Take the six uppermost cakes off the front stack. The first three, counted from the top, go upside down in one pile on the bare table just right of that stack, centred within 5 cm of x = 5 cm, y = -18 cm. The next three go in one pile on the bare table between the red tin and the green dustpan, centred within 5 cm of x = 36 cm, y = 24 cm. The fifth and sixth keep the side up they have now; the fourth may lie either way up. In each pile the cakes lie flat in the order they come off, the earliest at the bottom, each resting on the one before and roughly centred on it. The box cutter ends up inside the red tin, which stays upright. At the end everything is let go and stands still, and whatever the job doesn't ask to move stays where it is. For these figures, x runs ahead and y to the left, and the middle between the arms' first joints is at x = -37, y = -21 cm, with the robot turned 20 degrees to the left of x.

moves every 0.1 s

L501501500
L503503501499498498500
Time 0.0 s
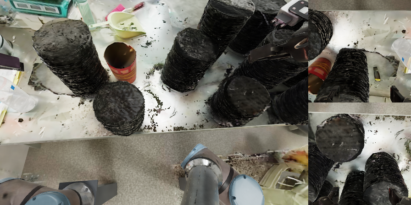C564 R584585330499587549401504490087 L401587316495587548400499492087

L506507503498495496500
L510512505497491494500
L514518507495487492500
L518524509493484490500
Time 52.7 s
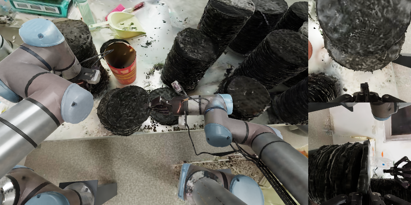C564 R493645314407534511466406504009 L436641322500600500486500401000

R494477501500500500490
R494479501500500500490
R496478501
R497477501500500500492
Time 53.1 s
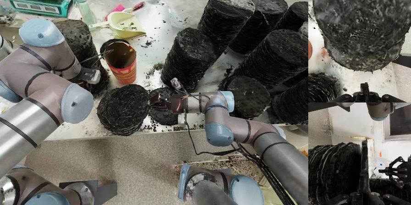C564 R492640314407535511466406504007 L436641322500600500486500401000

R499477501500500500493
R500482501500500501493
R500488501
R500492501
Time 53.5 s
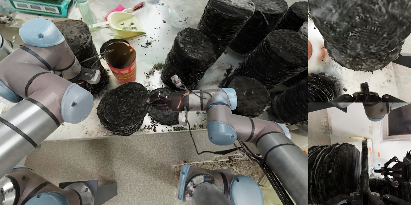C564 R492636314407535511466406505007 L436641322500600500486500401000

R500495501
R500497502
R500498502
R500498501
R501498501
R501498501
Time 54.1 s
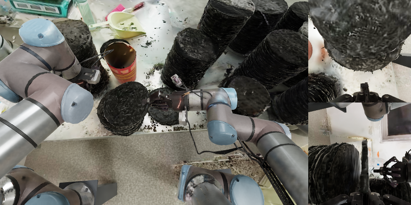C564 R492635315407534511466406505007 L436641322500600500486500401000

hold
R501499501
R500499502
hold
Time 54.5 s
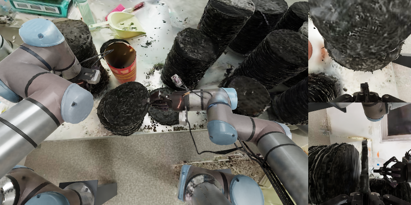C564 R492635314407534511466406505007 L436641322500600500486500401000

hold
hold
hold
hold
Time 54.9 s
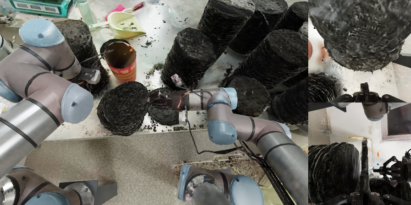C564 R492635315407534511466406504007 L436641322500600500486500401000

hold
R501497503
R502491513501499498493
R502481529501499496493
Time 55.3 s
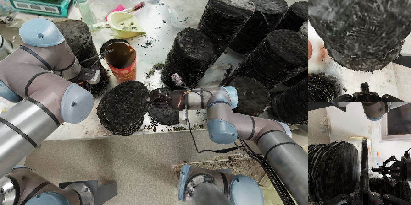C564 R492634316407534511466406504007 L436641322500600500486500401000

R503470547501498494493
R502460566502497492493
R500451584502497490493
R497445597503497489493
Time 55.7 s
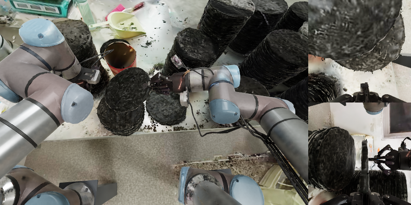C564 R492625331409539509461408502007 L436641322500600500486500401000

R493442607503498489493
R488441613504498489493
R483443614505499489493
R479446610505500490493
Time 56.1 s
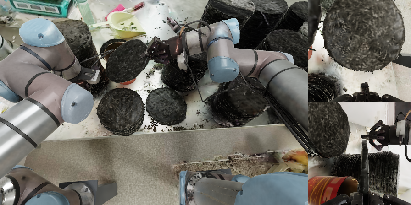C564 R490611357412547509452412498007 L436641322500600500486500401000

R477452602505501490493
R476459589505501492493
R478467573504501493493
R483476553503501495493
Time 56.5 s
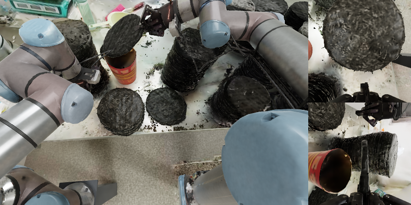C564 R485601377416552512447416495007 L436641322500600500486500401000

R489485534502501497493
R494492520
R497497510
R499499505
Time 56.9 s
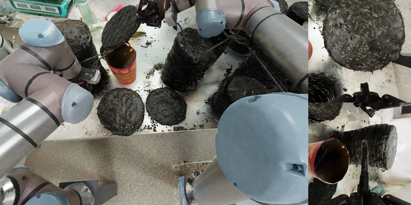C564 R482597386417554513445417494007 L436641322500600500486500401000

R500500502
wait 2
R499503504
R494509516498501497493
R486519533495503494493
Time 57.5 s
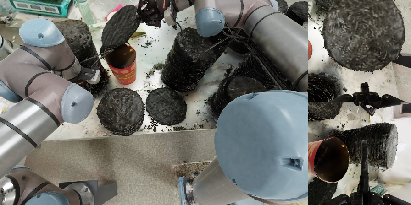C564 R481598387417555513444417495007 L436641322500600500486500401000

R475531553493504491493
R464545571491507488493
R453559584490509486493
R443573592490511484493
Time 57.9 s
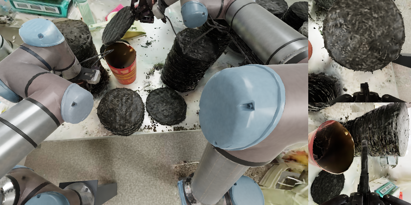C564 R473607403424563513437423503007 L436641322500600500486500401000

R453560572492509487493
R448568570493510487493
R444574566493511488493
R440581564494512488493
